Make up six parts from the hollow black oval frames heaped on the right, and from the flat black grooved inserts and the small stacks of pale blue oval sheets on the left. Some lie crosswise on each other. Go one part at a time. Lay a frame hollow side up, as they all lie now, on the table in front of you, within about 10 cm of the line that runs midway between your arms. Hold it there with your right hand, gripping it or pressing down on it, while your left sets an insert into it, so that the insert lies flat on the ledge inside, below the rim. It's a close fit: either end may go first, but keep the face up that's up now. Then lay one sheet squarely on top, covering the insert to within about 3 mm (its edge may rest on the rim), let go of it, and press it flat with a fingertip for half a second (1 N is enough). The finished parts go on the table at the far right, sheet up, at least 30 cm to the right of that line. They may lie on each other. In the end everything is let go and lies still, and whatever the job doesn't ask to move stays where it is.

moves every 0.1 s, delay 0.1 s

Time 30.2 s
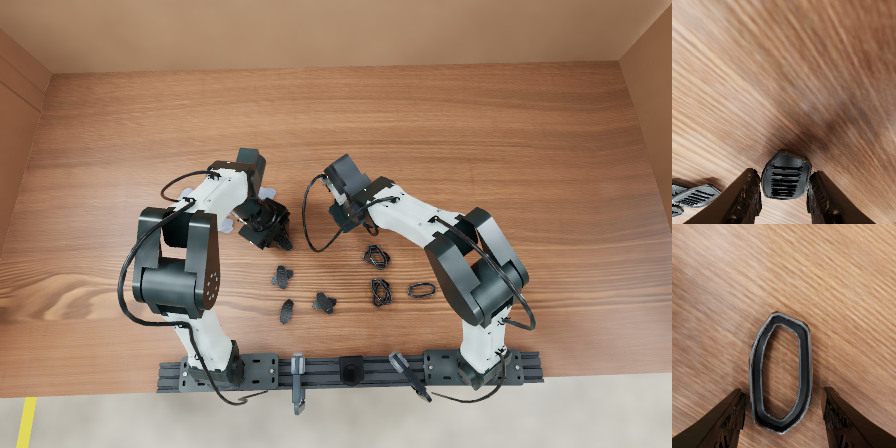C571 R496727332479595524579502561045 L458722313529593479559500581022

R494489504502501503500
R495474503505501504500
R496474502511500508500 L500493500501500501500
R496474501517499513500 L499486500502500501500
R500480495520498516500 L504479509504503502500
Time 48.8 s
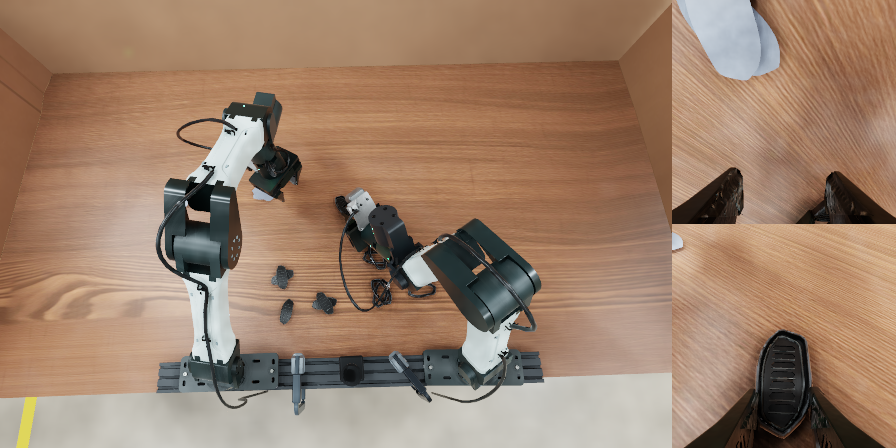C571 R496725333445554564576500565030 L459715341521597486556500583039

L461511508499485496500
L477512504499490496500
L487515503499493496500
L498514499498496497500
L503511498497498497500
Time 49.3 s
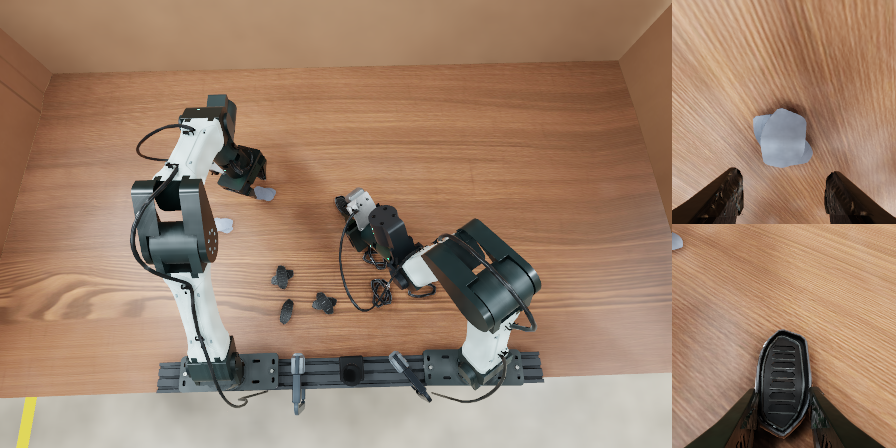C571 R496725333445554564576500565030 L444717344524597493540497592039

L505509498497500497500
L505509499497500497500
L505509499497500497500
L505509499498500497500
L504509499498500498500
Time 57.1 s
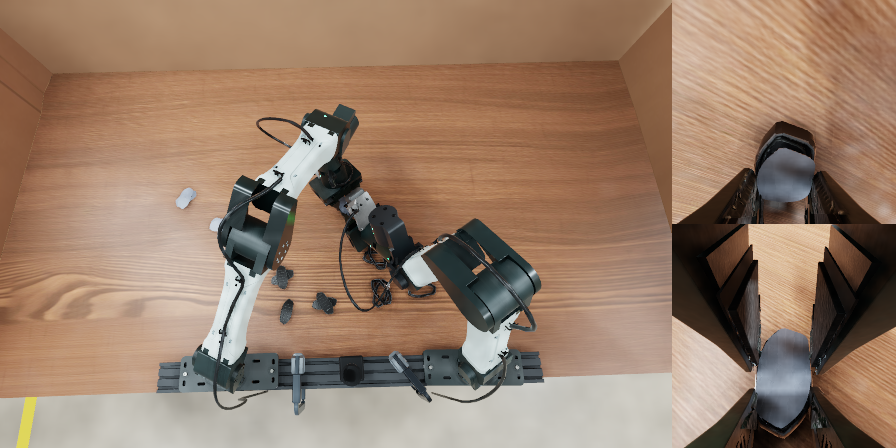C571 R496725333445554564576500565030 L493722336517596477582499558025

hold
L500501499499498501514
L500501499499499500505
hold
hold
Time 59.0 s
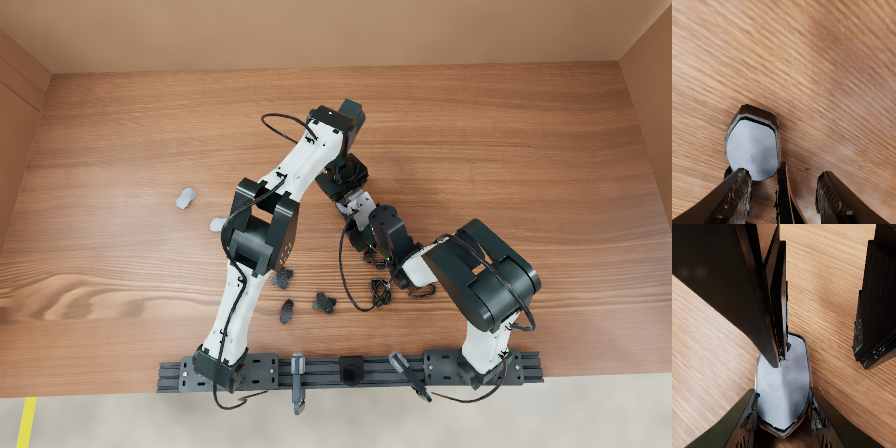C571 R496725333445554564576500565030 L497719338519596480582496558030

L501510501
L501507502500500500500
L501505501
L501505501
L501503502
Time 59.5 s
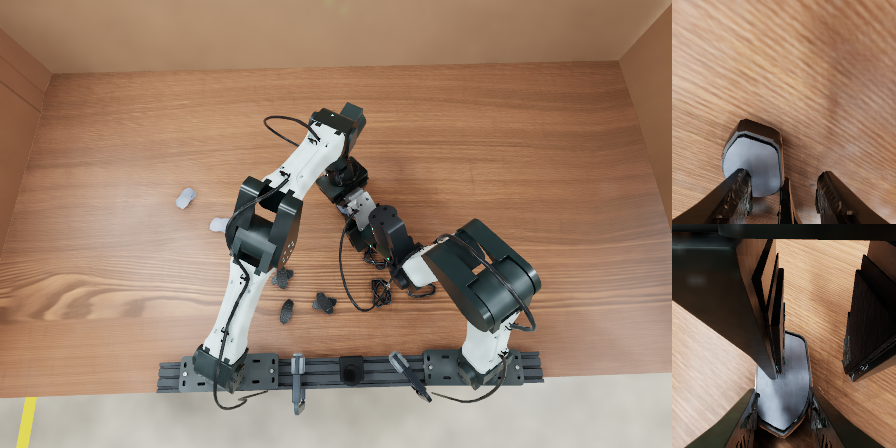C571 R496725333445554564576500565030 L497722338518596478582498558030

L501503502
L501503502
L501503502
L501503502
L501503501
L500502501
L500502500
L500502500
L500502500
L500502500
R499493501501500501500 L500489500502500499500
R499488501502500502500 L501475501504500498500
R499488501 L500471502505501497500
R499488501 L499466504507502497500
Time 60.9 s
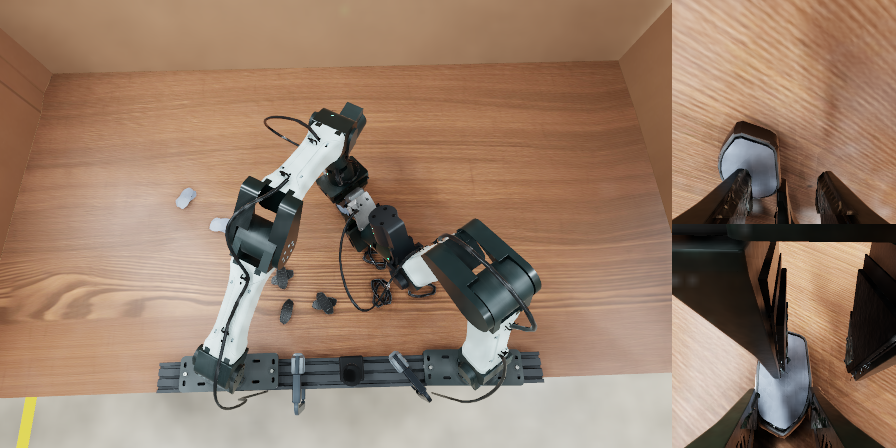C571 R496725332445554564576500565030 L497722338518596479581497558030

R499488501 L487454507509505496500
R499488501 L476444509512508495500
R499488501 L456448494509514496506
R498490501 L439459478505518498506
R496478504505499504500 L438474458502522500500
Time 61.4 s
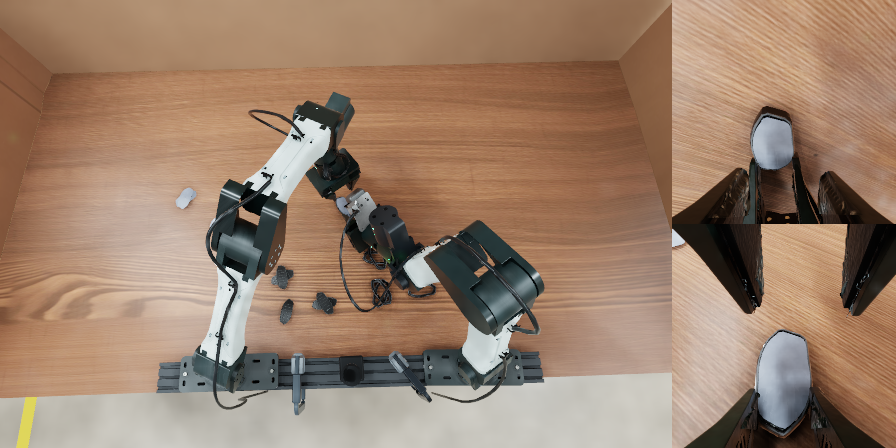C571 R497725332445555564576500565030 L490713338521596484585491552034

R495466506508499505500 L444484445500525501500
R501458508508499505500 L458488436500526501500
R507452511507500504500 L466489433500526501500
R531461517506504503500 L473489431499526501500
R552468525505509502500 L477489429499526501500
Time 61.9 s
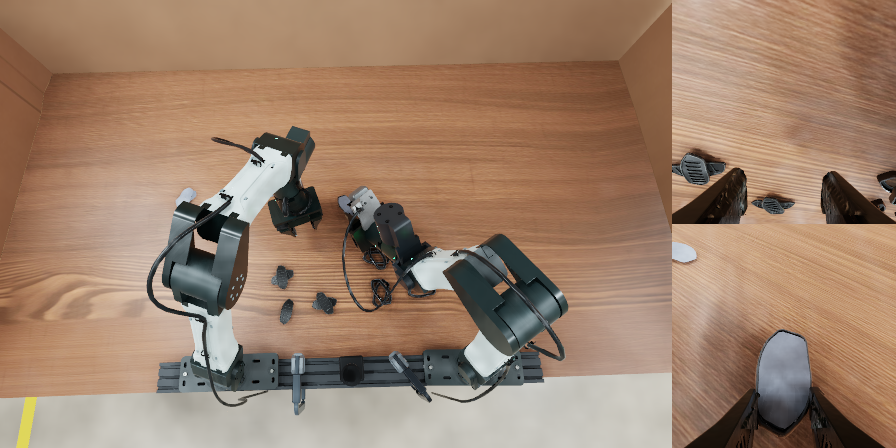C571 R499718331445554563576501565030 L470712315512595472596496528035

R567480529504512501500 L482495427498525501500
R568483529504511501500 L484500425497525501500
R568482530506511501500 L485506433496522501500
R568481530507510500500 L486509442496519501500
R569479531508510500500 L489509461498514501500
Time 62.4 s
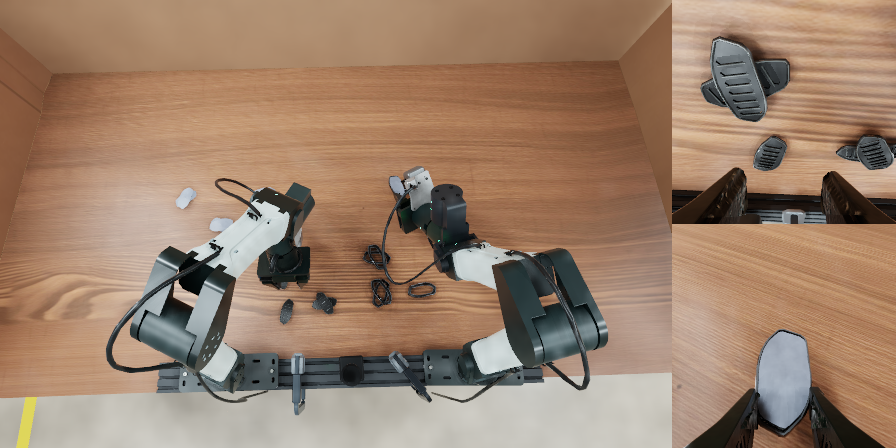C571 R530716341460556572588503547030 L464715286500593463600500499035

R570478533508511499500 L492507474499510500500
R571474538509511499500 L495501487501506499500
R572475541510511499500 L496496493501504499500
R575481540508511498500 L497494496502502499500
R576487537506511498500 L497493497502502499500
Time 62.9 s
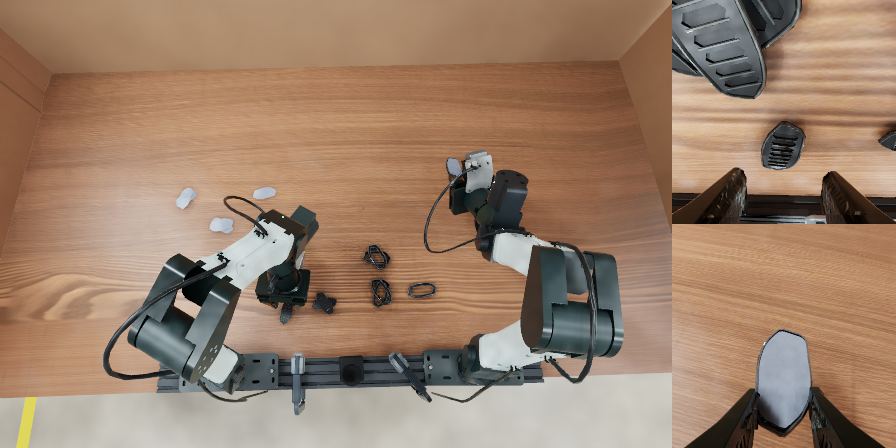C571 R562714351476555580596502527030 L462719278495592460599501490035

R575489536506510497500 L497498497
R574490536506510497500 L497504497502502499500
R565499531505507498500 L498504497
R558506526504504498500 L497501495
R541512520504501498500 L497499496
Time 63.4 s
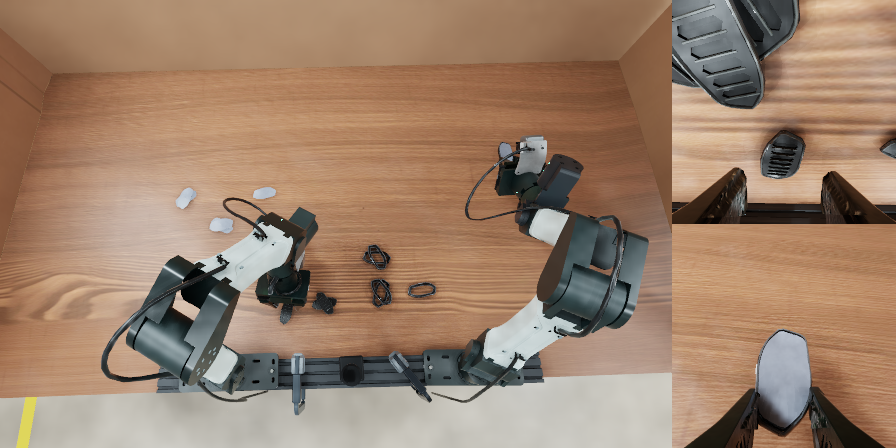C571 R592717361491555583600502510030 L462720278496592462599500489035

R528513517504500498500 L497498496
R515507516505499497500 L498498496
R510500516505498497500 L498498496
R509495515505499497500 L498498498
R509497513504499498500 L499498499
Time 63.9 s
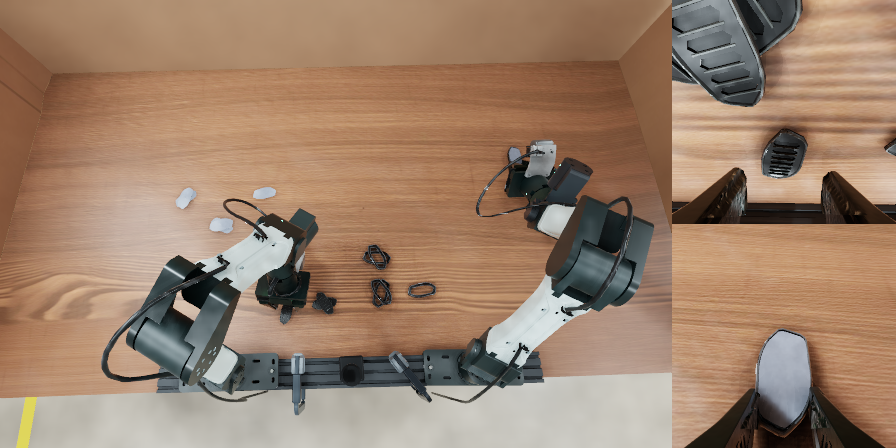C571 R598725363491556582600503508030 L462721278495592462599500488035

R509499512503500498500
R509501511503500498500
R508501510503500498500
R508500509502500498500
R508500508
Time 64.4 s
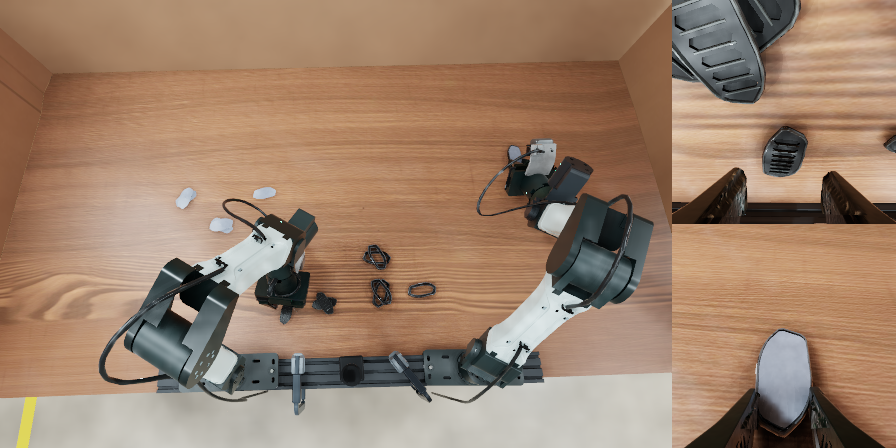C571 R599725364490555583600503509030 L462720278496593463599500488035

R508500508
R508500508
R508500508
R507500506
R505500504
R504500502
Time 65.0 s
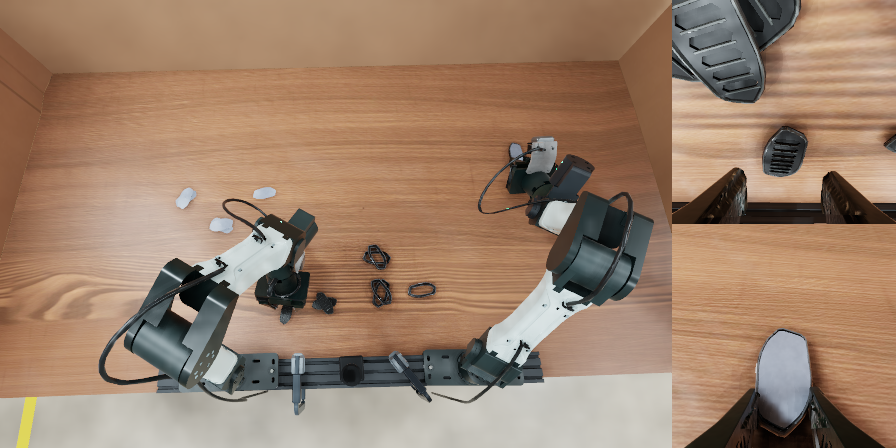C571 R600725366490555583599503510030 L462720278496593463599500488035

R503500501
R502500500
R502500500
R502500500
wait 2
R502494501501501499521
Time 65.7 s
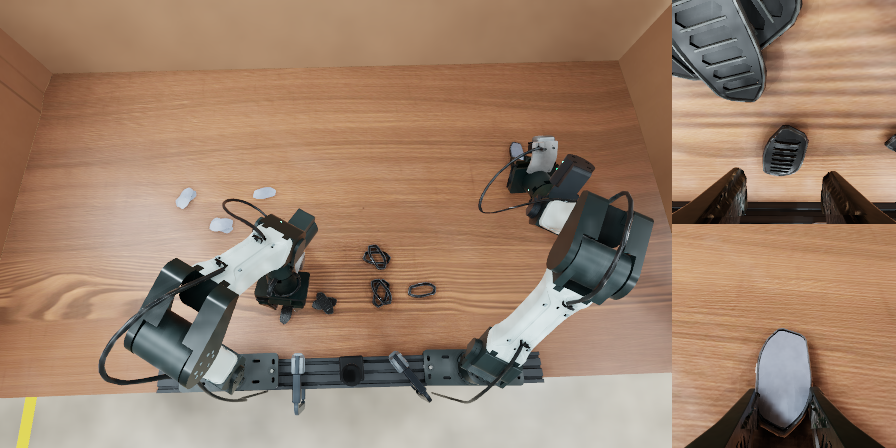C571 R600725366491554583599502510030 L462720277496593462599500488035

R502489501502501499521
R501479502504500498511
R499469503506499497500
R500455501509500496500
R501440498512501494500
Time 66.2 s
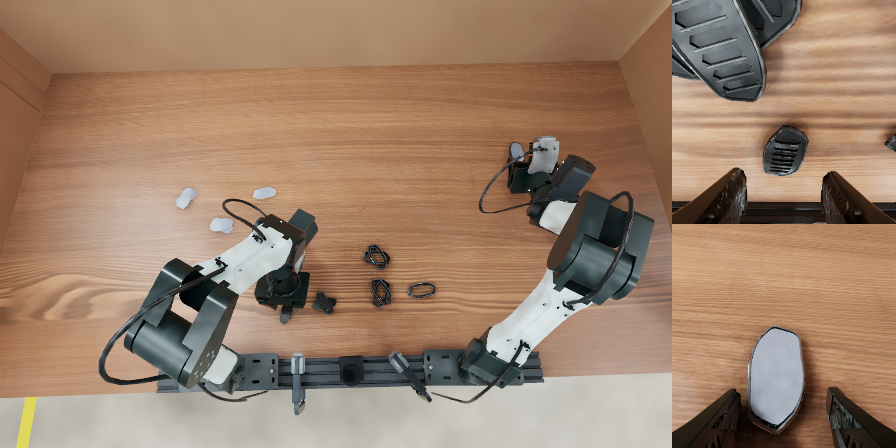C571 R601725366493554584600501508050 L462720277496593462599500488035

R490436488511499493500
R478441479509497494500
R461459465501493495500
R450476455494490497500
R440485451491487497500
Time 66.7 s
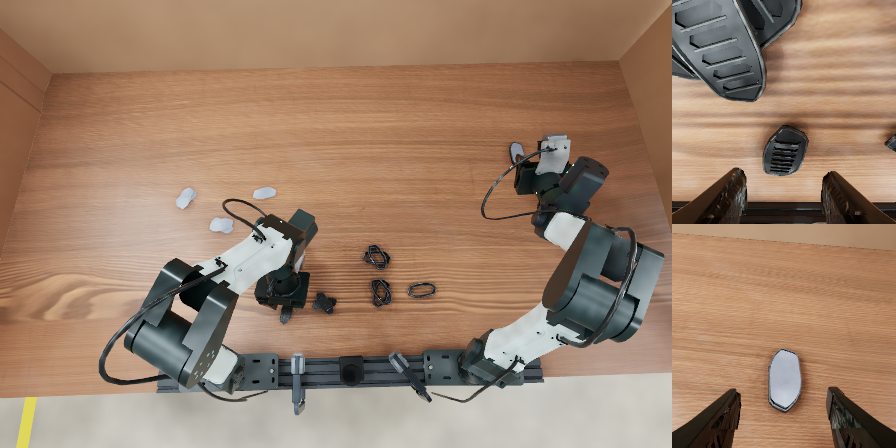C571 R597709357495551586600496508050 L462720277496593462599500488035

R438487451492486496500
R439489451492486495500
R441491451492487495500
R442495450491488496495
R444497449490489496495
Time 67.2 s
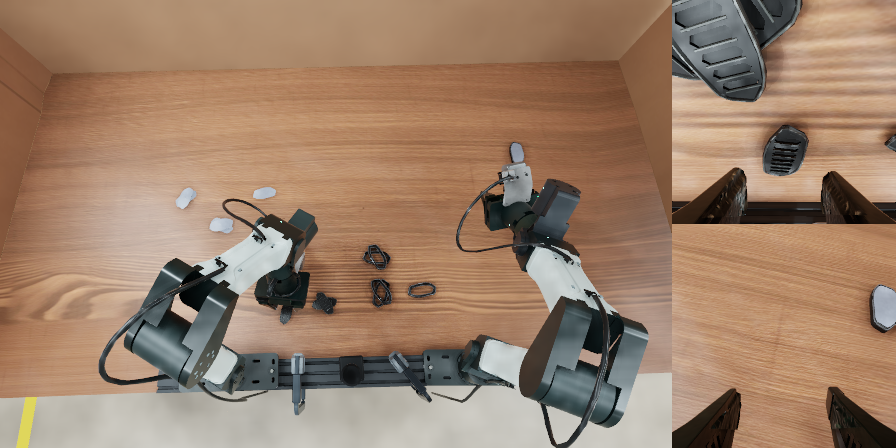C571 R574709335483567572597498525049 L462720277496593462599500488035

R445500449489490496500
R446502449489491496500
R447504449488493497500
R449507449487494497500
R449506449487495497500
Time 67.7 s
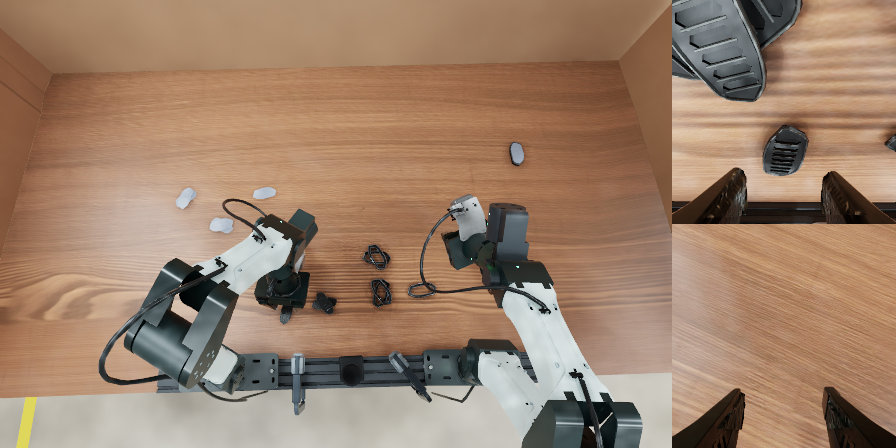C571 R550711312475582551590500543046 L462720277496593462599500488035

R449506449488496497500
R449505448490494497500
R449503449491493496500
R456504456493493497500
R461505465495494497500
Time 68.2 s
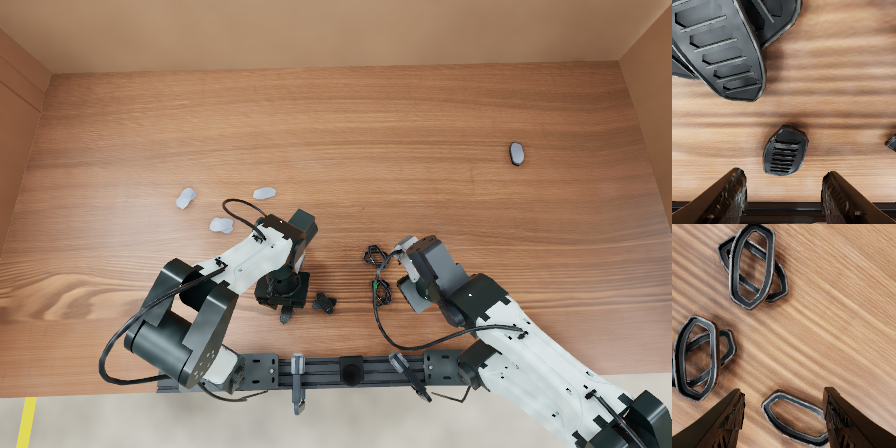C571 R528715287476593527579502562046 L462720277496593462599500488035

R474508478497498499500
R482510487499499500500
R489505495
R495502495
R498500496
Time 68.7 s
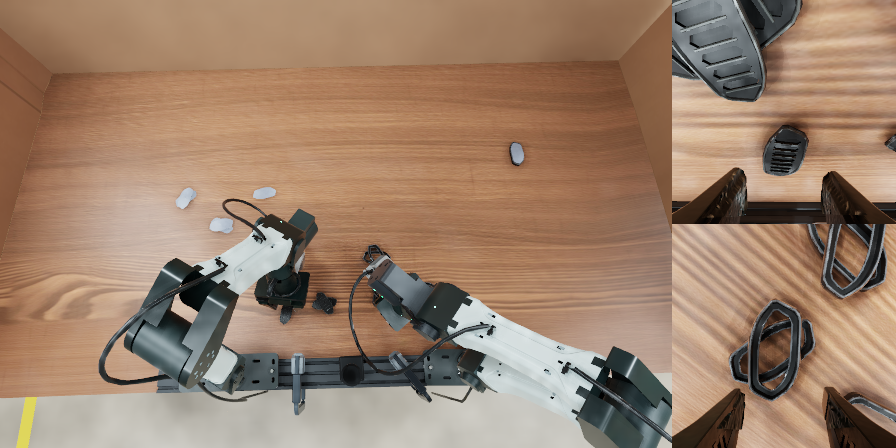C571 R519720280478595521575502566046 L462720277496593462599500488035

R499500496
R498500496
R498500496
R500500496
R501500497
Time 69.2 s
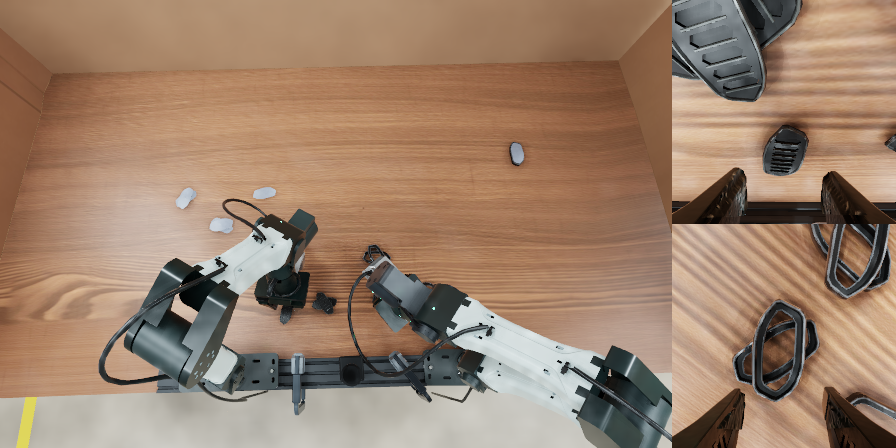C571 R519720280478595522575502566046 L462720277496593462599500488035

hold
hold
hold
hold
R496504503500502500500 L499504499500504500511
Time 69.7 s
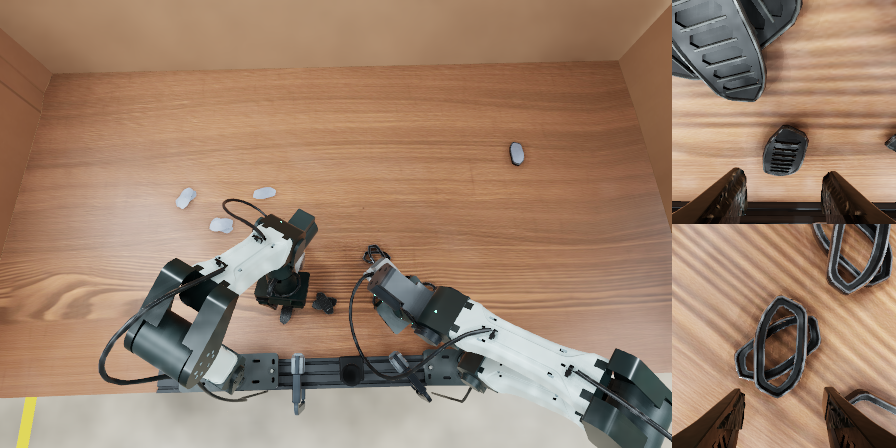C571 R519720279477595522575503566046 L462720277496593462599500488035

R493509505 L498508499500508500511
R495513505499503499500 L498510499500508500505
R499515502498502498500 L499512500500506500500
R501512500498502498500 L500511500500504500500
R502510500498501498500 L500510499499503500500
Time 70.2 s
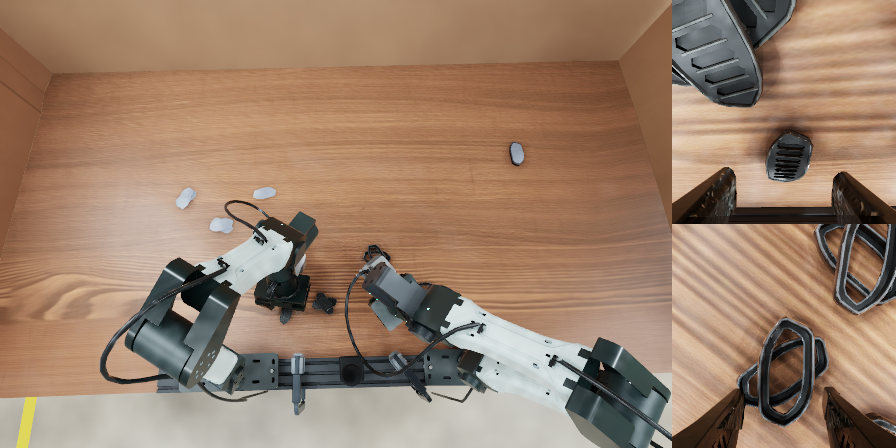C571 R516722281476594524577503564046 L461722277494593463599499483045

R502507500 L500508500
R503506499 L500507500
R503504499 L500506500
R502504500 L500505500
R502503500 L500505501
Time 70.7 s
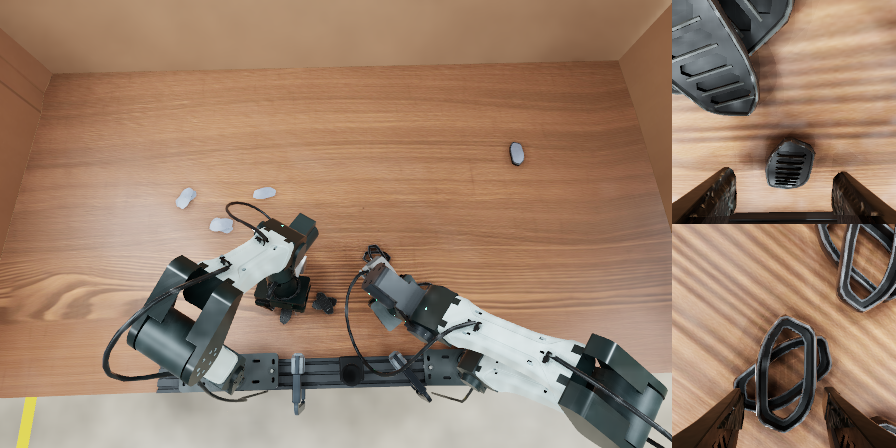C571 R516724281477594523577503564046 L461723277494593463598499482045

R502503500 L501505501
R501502500 L500504500
L500502500
hold
hold
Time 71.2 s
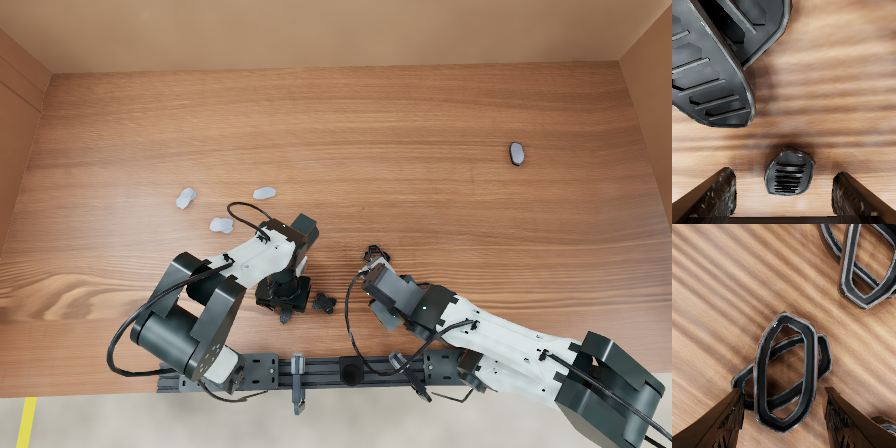C571 R516725281478595522577503564046 L461724277493592462598499481045

hold
R500500500500500500480 L500501500500500501472
R500500500500500500480 L500500500500500500472
R500500500500500500491 L500500500500500500487
R500500500500500500495
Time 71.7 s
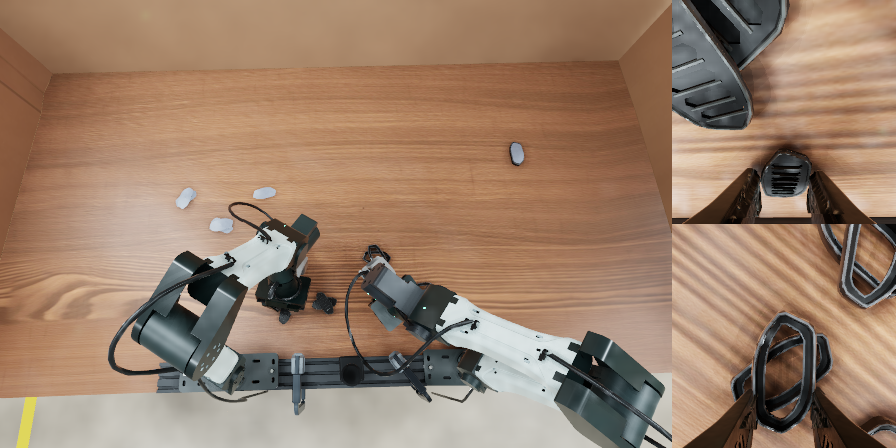C571 R516725281478595522577503564031 L461724277493592462598500480022

R500500500500500500495
R500500500500500500495
R500500500500500500505 L500500501500500500506
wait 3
R497489501501498501500
R495479502501497501500
R488470514502496502500
R478463528504496505500
R470468550505497506500
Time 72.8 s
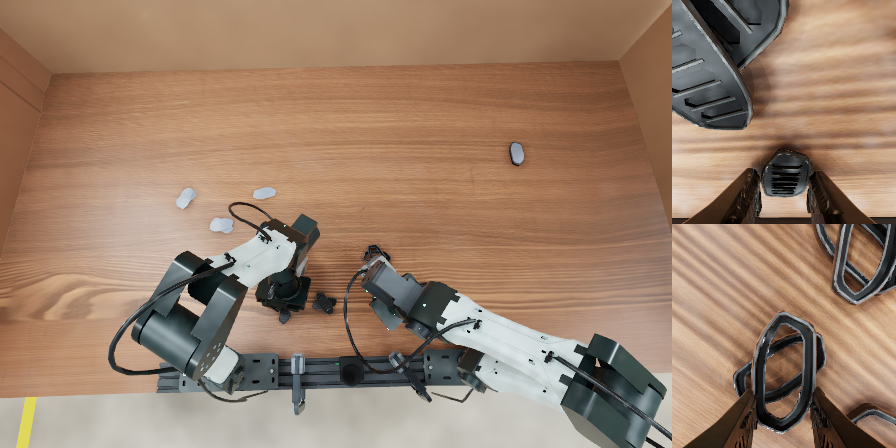C571 R516720282479595522576502565031 L461724277493592462598500480022

R469479563503498503500
R467487571502497503500
R465488574503496503500
R466493572502496503500
R468498571502497503500
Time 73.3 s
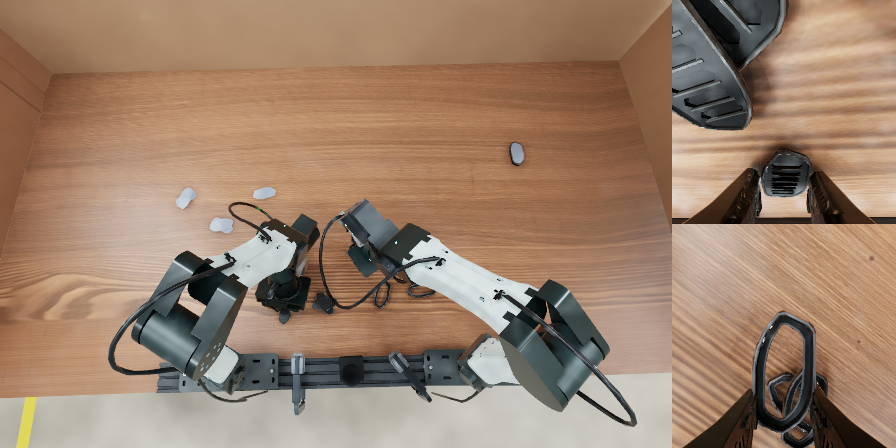C571 R504715309478594525578501563031 L461724277493592462598499480022

R473507560501497503500
R477512551500497502500
R483516535500497502500
R487516526500498502500
R492512515
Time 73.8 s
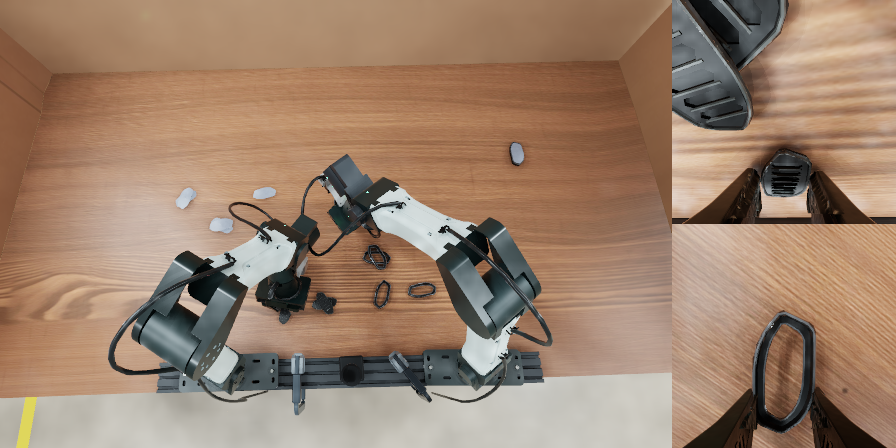C571 R496722329479595524578501563031 L461724277493592462598499480022

R493507510500498502500
R494503508500498502500
R494502507499499502500
R494502507
R495502507500499502500
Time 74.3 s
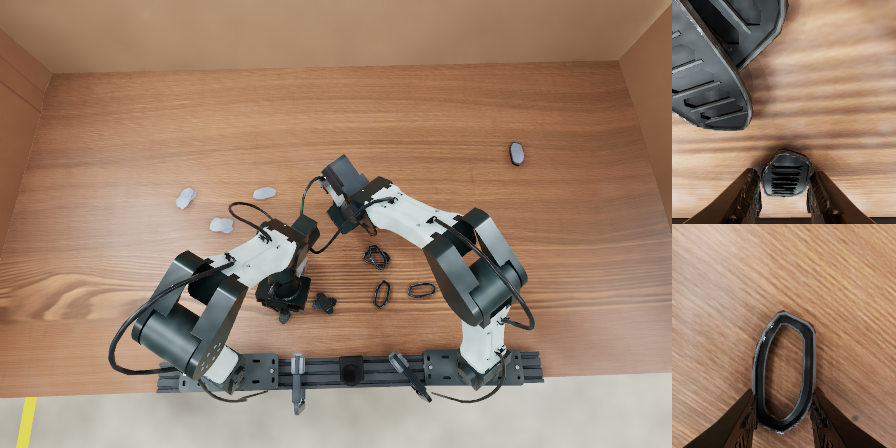C571 R495727331480595523577502563031 L461724277493592462598499480022

R496502506500499501515
R496502505499499501515
R497502505499499501509
R497502504
R498502503
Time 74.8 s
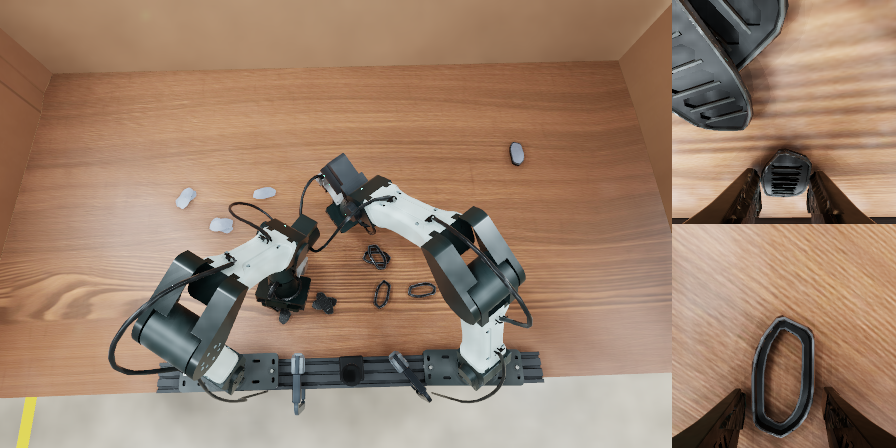C571 R495727332479595523577502563045 L461724277493592462598499480022

R498502503
R497486503502499503500 L501493500
R497471504506499505500 L501485500500498500500
R498470502511499510500 L505479511501493499500
R500470501517500514500 L509475522503489498500
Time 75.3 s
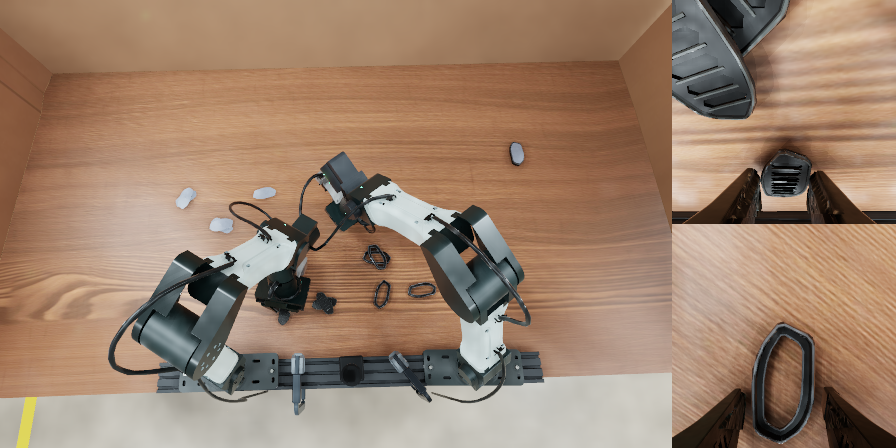C571 R494726333477594524577502564045 L461723276492591460598500480022

R505480494520500516500 L514476545507480497500
R510493487520500516500 L516480560507473497500
R513500483519500516500 L517486568506468497500
R514499483519500516500 L517490567504467497500
R512494486518500515500 L517492566503466497500
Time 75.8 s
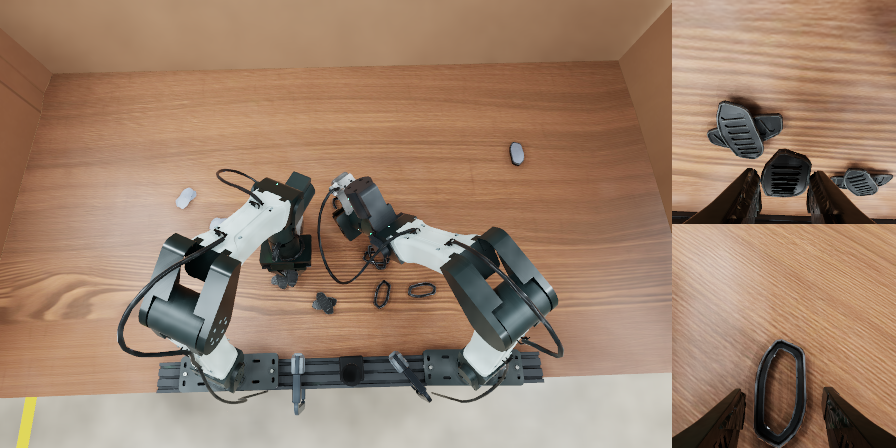C571 R494723333456573552577501564045 L465716298503595469600499505022

R510491487517500513500 L518492566503466498500
R508491490513500510500 L518493566503466498500
R507496491508500506500 L518493566504465498500
R506502492503499503500 L520493566504467498500
R505505492 L521493566504469498500
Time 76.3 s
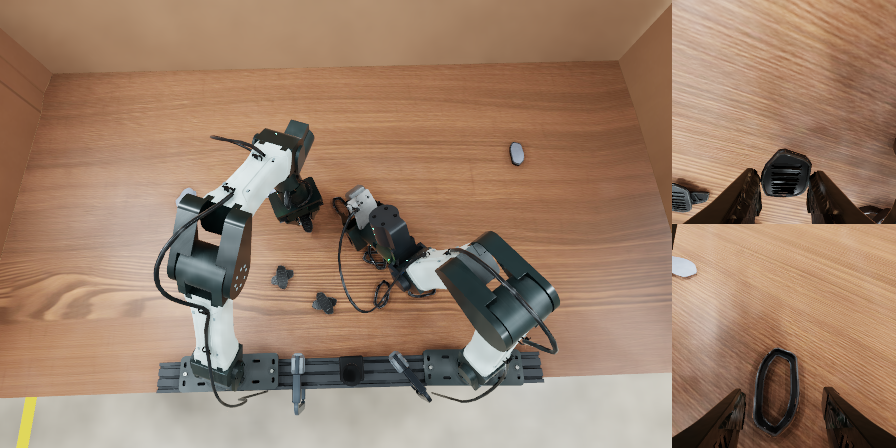C571 R496719332445551566577500564045 L472715327514597481591495542022

R504504493 L527496551503478498500
R503502494 L531499536501485498500
R503501495 L523498516499491498500
R503501495 L516497505498495498500
R502500496 L508495498498496498500
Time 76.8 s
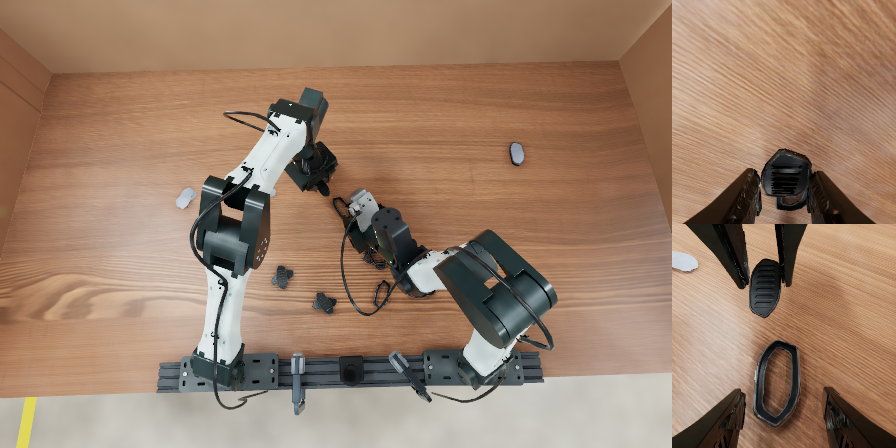C571 R497720331444551566577501564045 L480716345518598490580492559022

R501498498 L506495499499497498500
R500497500 L505496498499497498500
R500496501 L505496498499498498500
R500496501 L504496499
R500496501 L503496500
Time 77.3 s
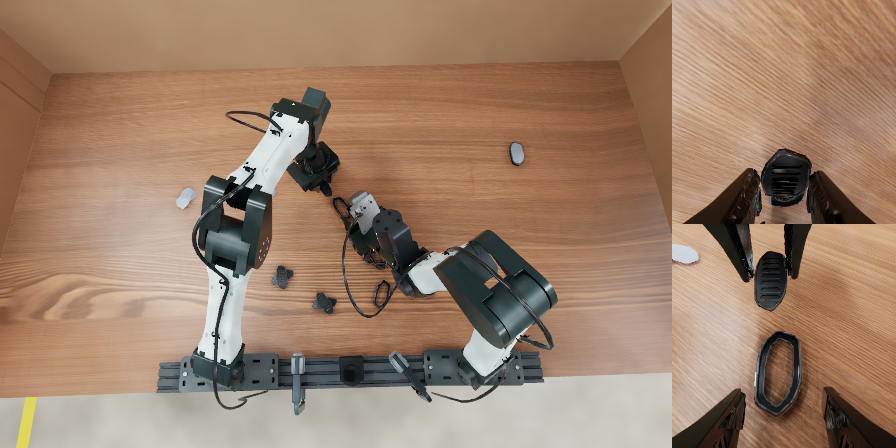C571 R497721330444551565576501565045 L481716345518598489579492561022

R500496501 L502496500
R499496501 L501497500
R500496500
R500497500
R500498500
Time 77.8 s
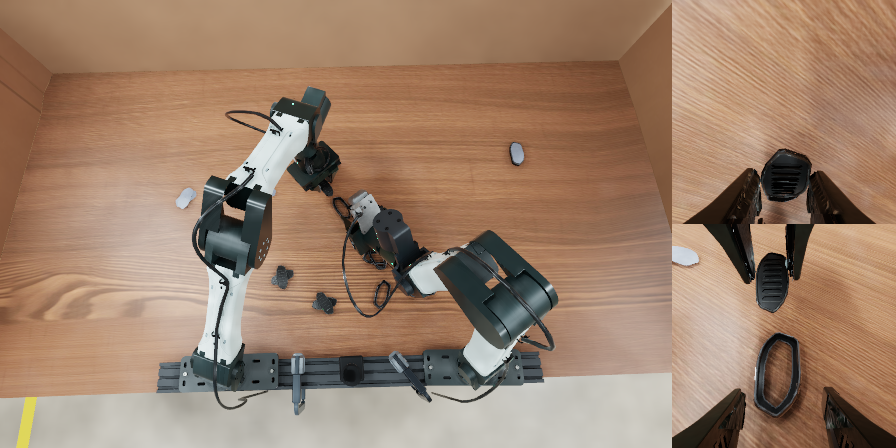C571 R497720330444551565576501565045 L482715345519597489578491562022

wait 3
R495505503499501499500
R491510506498501498500
R491513507498501498500
R492518508497501497500
R494518505496501497500
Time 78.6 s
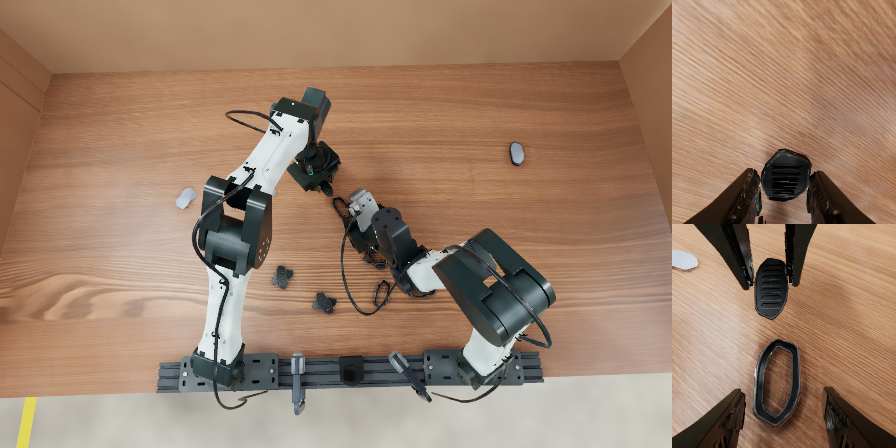C571 R496721331444551565576501565045 L482715345519597489578491562022

R494515505497501498500
R495511504
R495510503
R495508503
R495507503
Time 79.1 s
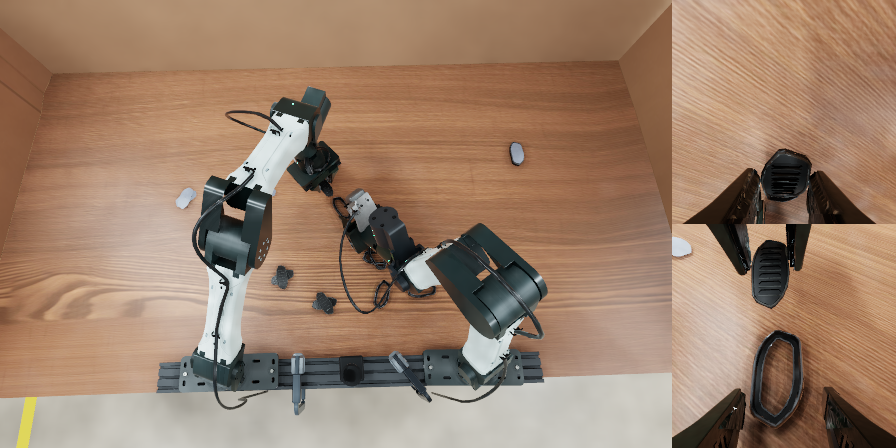C571 R496724331445553564576501565045 L482715345519597489578491562022

R495508503
R495507503
R497506502
R498503501
R499503500
R499502499
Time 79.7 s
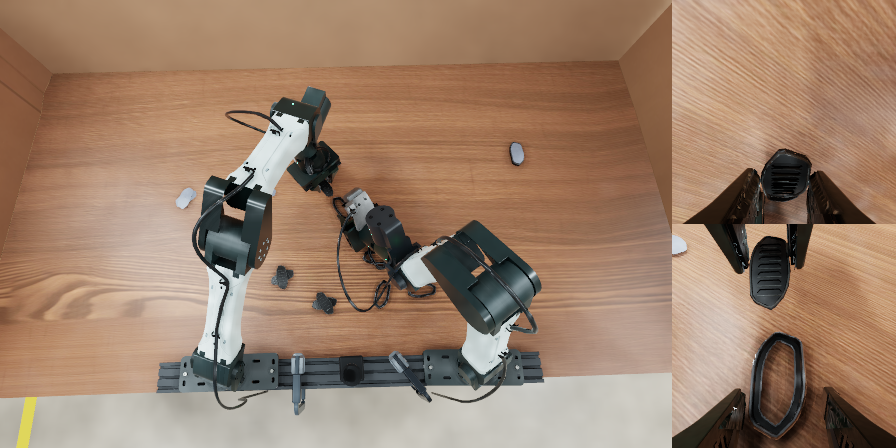C571 R495725332446554564577501564045 L482715345519597489578491562022

hold
hold
hold
R500500500500500500480
R500500500500500500480
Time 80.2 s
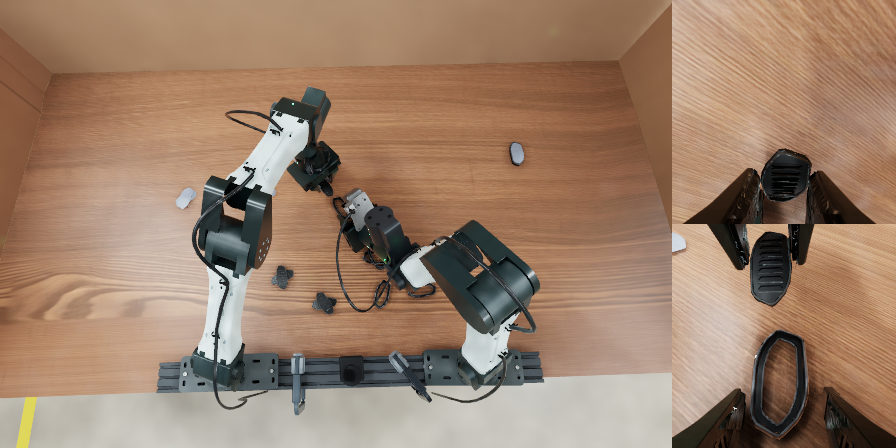C571 R495725332446554564577501564040 L482715345519597489578491562021

R500500500500500500491
hold
hold
hold
R500500500500500500506
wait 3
R500501500 L504502494499499500500
R500502500 L507504488499497500500
R500502500 L514510482497500501500
R500502500 L518517480494502502500
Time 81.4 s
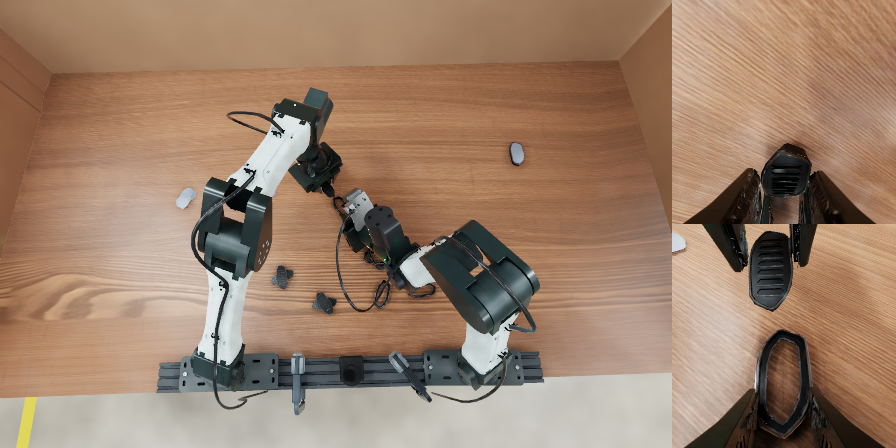C571 R495725332446554564577501564030 L484714343519597489578491561022

R501502499 L516520483493502502500
R501502499 L511521486492502503500
R501502499 L504521491493500502500
R501502499 L500521496494498502500
R501502499 L498520498495498502500
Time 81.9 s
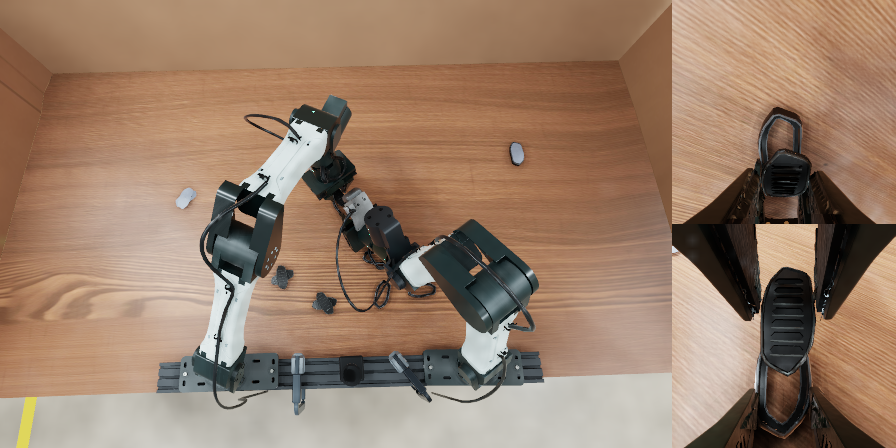C571 R495725332446554564577501564030 L490714339518597486582493557022

R501502499 L498520498495498502500
R501502499 L498520498495498502500
R501502499 L498520498495498502500
R501502499 L498517497496498501500
R501502499 L499508499
R501502499 L500502499
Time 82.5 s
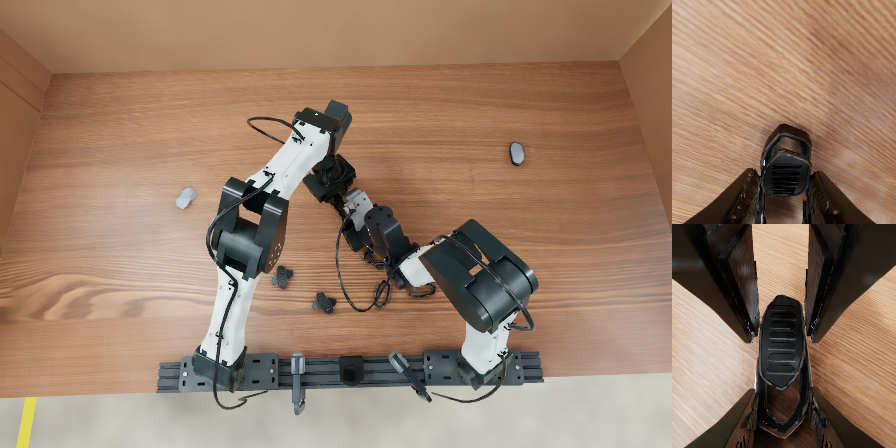C571 R495725332446554565577501564030 L489719338516597483581497559022

R501502499
R501502499
R501502499 L500501498
R501502499 L500502499
R501502499 L500502499
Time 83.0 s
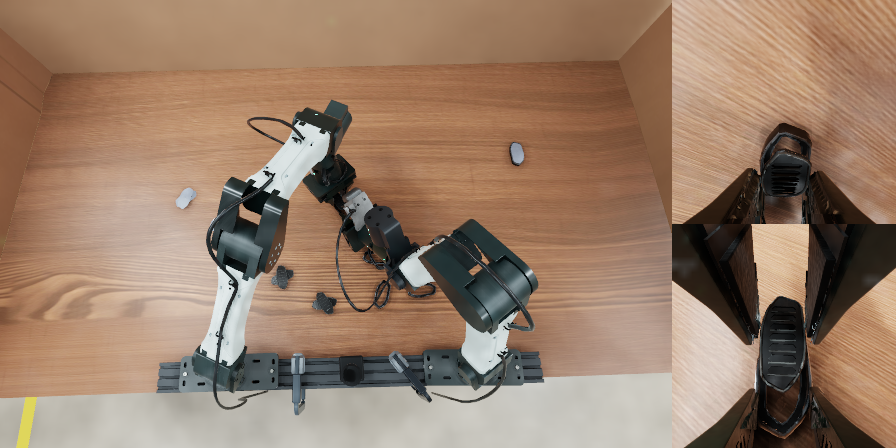C571 R495725332446554565577501564030 L490719338517597482581497559021

R501502499 L499502499
R501501499 L499502499
R501501499 L499502499
R501501499
R501502499
R501501499
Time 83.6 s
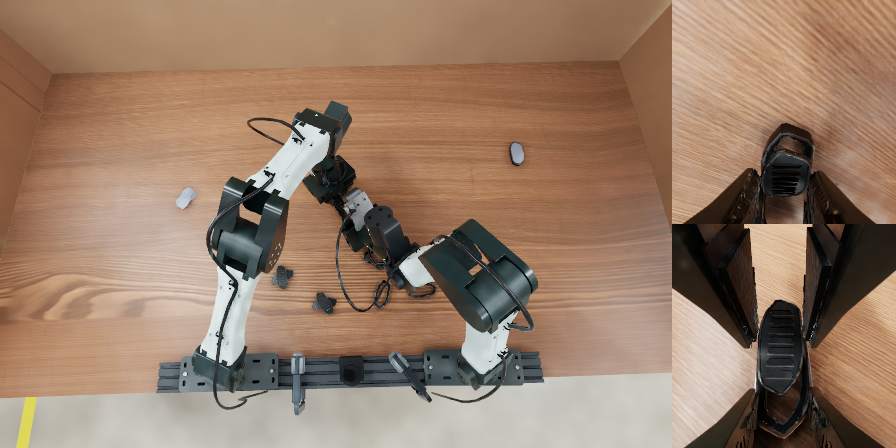C571 R495725333446554565577501564030 L489719338517597482581497559021

R501501499
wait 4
L503502498498501501500
L506505496497501502500
L507506496498501501500
L508503497499501501500
L506501499
L503502500
L501500502
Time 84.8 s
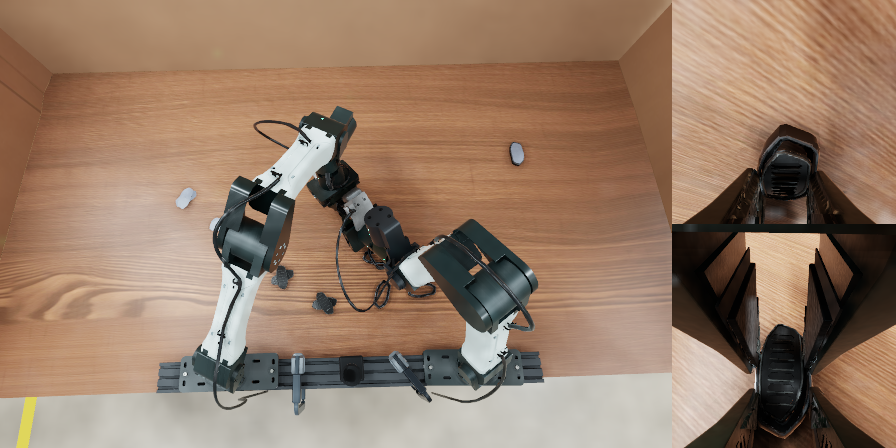C571 R495725332446554565577501564030 L491722336515596479582500558022

hold
hold
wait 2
L501499502
L501499502
L501499502
